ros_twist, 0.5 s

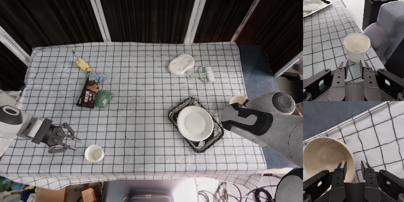R 528 -427 57, 20 -6 -98, -94 29 -21, 30. L 356 311 104, -21 -74 -64, -96 28 -1, 24. Camera 236 -17 873, 40 1 -92, 4 -100 0

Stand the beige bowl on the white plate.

right_twist: {linear: {x: 0.000, y: 0.001, z: 0.000}, angular: {x: 0.00, y: 0.00, z: 0.00}}
right_gripper: {position: 0.030}
left_twist: {linear: {x: 0.000, y: -0.001, z: -0.001}, angular: {x: 0.00, y: 0.00, z: 0.00}}
left_gripper: {position: 0.024}
